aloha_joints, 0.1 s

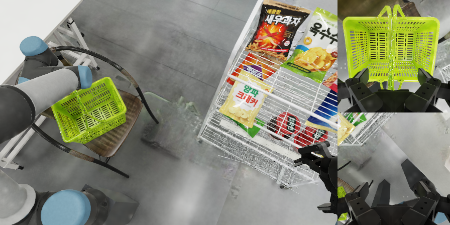R joints -205 -113 97 -72 -90 18, 329 -253 1160, -4 2 -100, -68 -73 2, 85. L joints -150 -71 118 -136 -94 -28, 375 597 780, 2 -7 -100, 85 -53 5, 85. Camera 151 -5 1656, 34 18 -92, 47 -88 0
[-2.626, -1.242, 2.068, -2.376, -1.640, -0.492, 1.00, -3.574, -1.972, 1.700, -1.253, -1.571, 0.315, 1.00]

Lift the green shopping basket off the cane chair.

[-2.624, -1.238, 2.070, -2.380, -1.639, -0.491, 0.89, -3.574, -1.972, 1.700, -1.253, -1.571, 0.315, 1.00]
